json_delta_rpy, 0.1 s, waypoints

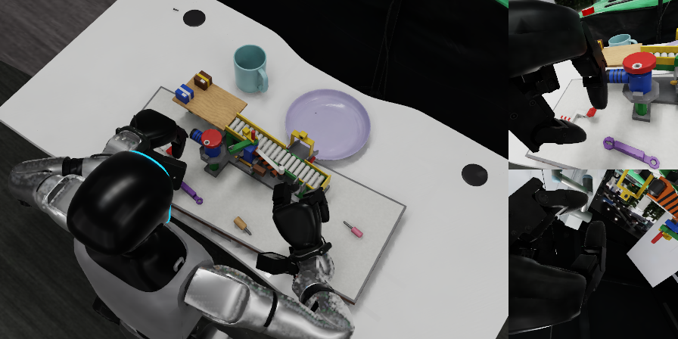R 306 -107 184, 88 28 -39, -2 83 55, 21, tips -9 69 131, -7 100 128, -48 45 62. L 240 167 150, 1 -3 -100, -97 23 -1, 30, tips 5 -69 131, 6 -104 130, -40 -46 63. Camera -286 -384 1383, 42 27 -86, 55 -84 0

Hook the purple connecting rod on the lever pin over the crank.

{"right": {"position": {"x": 0.4, "y": -0.1, "z": -0.1}, "rotation": {"roll": -0.1, "pitch": 0.0, "yaw": 0.0}, "grip": 0.19, "thumb": {"thumb_x": 0.1, "thumb_y": 0.9, "thumb_z": -0.2}, "index": {"index_x": 0.3, "index_y": -1.2, "index_z": -0.4}}, "left": {"position": {"x": -3.0, "y": 5.7, "z": -23.2}, "rotation": {"roll": 1.8, "pitch": 0.1, "yaw": 0.1}, "grip": 0.37, "thumb": {"thumb_x": 0.0, "thumb_y": -0.4, "thumb_z": -0.1}, "index": {"index_x": 0.3, "index_y": 1.3, "index_z": -0.3}}}
